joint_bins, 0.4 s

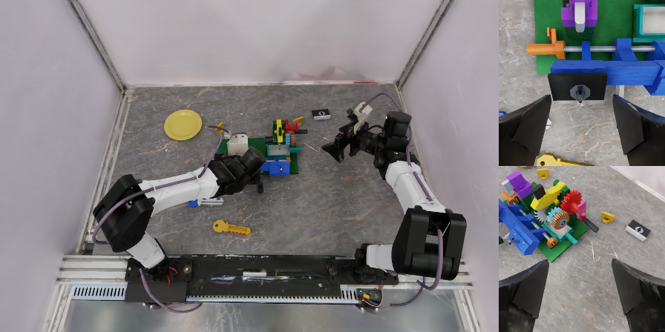R joints -8 77 47 -1 -51 -24, 364 -227 184, 63 70 -33, 74 -68 -2, 86. L joints -51 92 58 -22 -34 -42, 291 66 90, 71 0 -70, 2 -100 2, 81. Camera -160 0 962, 48 4 -88, 2 -100 -3

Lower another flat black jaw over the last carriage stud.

137 161 162 121 164 144 254 159 115 125 132 175 165 240
